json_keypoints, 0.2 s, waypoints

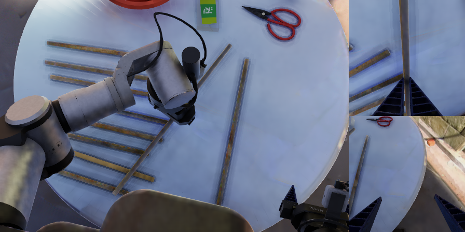R 244 -314 131, 71 0 -71, 1 -100 0, 103. L 365 38 43, -4 -9 -100, -42 -90 10, 11. Camera 136 -15 1143, 21 5 -98, 21 -98 0
{"right": {"points": [159.2, -315.0, 215.7, 243.7, -253.0, 130.8, 244.5, -376.0, 130.9]}, "left": {"points": [370.0, 48.4, 162.8, 358.7, 23.6, 44.9, 371.9, 51.7, 41.9]}}

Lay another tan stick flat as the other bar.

{"right": {"points": [159.3, -314.9, 215.7, 243.7, -252.8, 130.8, 244.6, -376.0, 130.9]}, "left": {"points": [358.7, 43.4, 159.8, 350.4, 15.1, 43.0, 356.0, 34.0, 39.7]}}
